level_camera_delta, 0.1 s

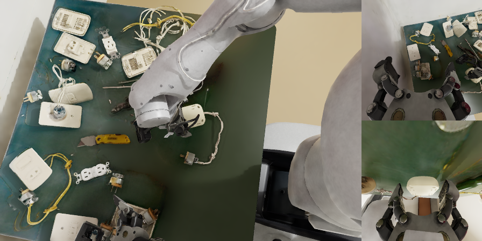R 11 933 249, 33 94 8, -25 0 97, 98. L -163 679 -46, -74 60 30, 38 2 92, 121. Camera 944, 0 97 25, 100 0 0

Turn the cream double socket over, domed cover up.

R499500501500500500493
